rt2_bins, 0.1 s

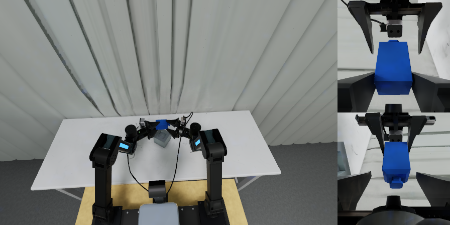R 454 -57 204, 49 87 -3, 5 0 100, 83. L 457 0 208, 51 -86 -2, -3 1 -100, 46. Camera -97 -37 1002, 64 -3 -77, -5 -100 0

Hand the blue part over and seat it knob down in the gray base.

0 125 120 128 128 127 127 1 128 128 127 132 127 127 155
